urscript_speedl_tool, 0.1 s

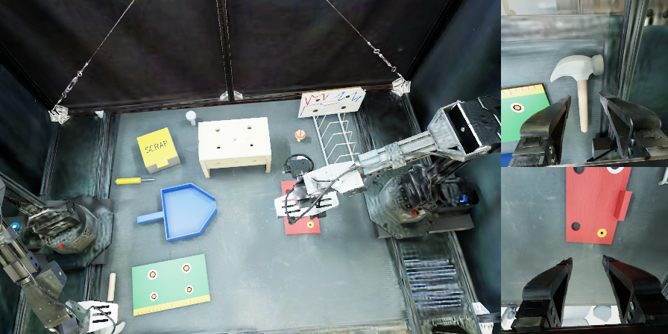R 125 880 260, 1 100 0, 99 -1 16, 40. L -392 944 28, -2 100 0, -99 -2 -10, 39. Camera 983, -1 91 42, 100 2 0

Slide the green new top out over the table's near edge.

speedl(in_tool([0.000, 0.000, 0.000, 0.00, 0.00, 0.00]), a=5) # right
rq_move(80) # right
speedl(in_tool([-0.029, -0.013, -0.013, -0.02, -0.01, -0.51]), a=5) # left
rq_move(82) # left
